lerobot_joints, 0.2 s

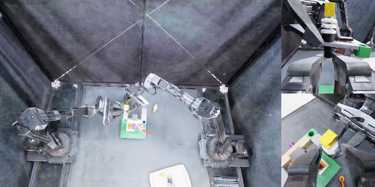R joints -36 31 -30 -119 -82 93, 158 78 267, -63 60 -49, 70 72 -1, 33. L joints 43 -4 56 -132 63 150, 156 87 229, 1 -100 2, -100 -1 3, 13. Camera -214 17 1256, 43 -1 -90, 2 -100 3
{"right_j1.pos": -36.2, "right_j2.pos": 31.4, "right_j3.pos": -30.2, "right_j4.pos": -118.9, "right_j5.pos": -82.2, "right_j6.pos": 93.1, "right_grip.pos": 56, "left_j1.pos": 42.8, "left_j2.pos": -4.0, "left_j3.pos": 55.7, "left_j4.pos": -131.7, "left_j5.pos": 62.7, "left_j6.pos": 150.4, "left_grip.pos": 22}

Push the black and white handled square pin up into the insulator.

{"right_j1.pos": -36.2, "right_j2.pos": 31.2, "right_j3.pos": -30.2, "right_j4.pos": -118.5, "right_j5.pos": -82.4, "right_j6.pos": 92.8, "right_grip.pos": 56, "left_j1.pos": 42.9, "left_j2.pos": -3.0, "left_j3.pos": 56.4, "left_j4.pos": -130.8, "left_j5.pos": 62.3, "left_j6.pos": 150.5, "left_grip.pos": 0}
